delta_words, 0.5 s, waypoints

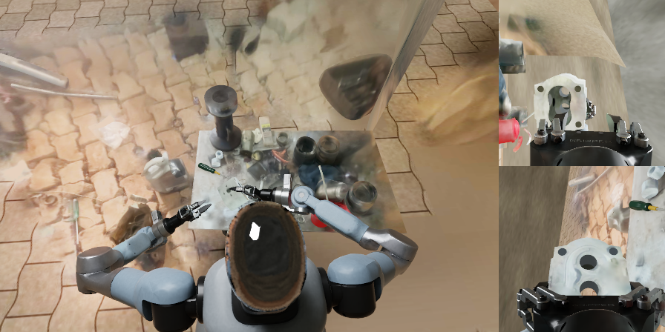R -80 1139 556, -92 30 24, 34 93 13, 100. L -194 1131 502, 86 -33 39, -28 -94 -16, 59. Camera 1370, -1 86 51, 100 2 0

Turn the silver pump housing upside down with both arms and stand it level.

R left 31 down 12 away 1 tipaway 12 ccw 5 tipright 14 close 41 L left 49 down 10 near 20 tipaway 5 ccw 4 tipleft 25 open 1
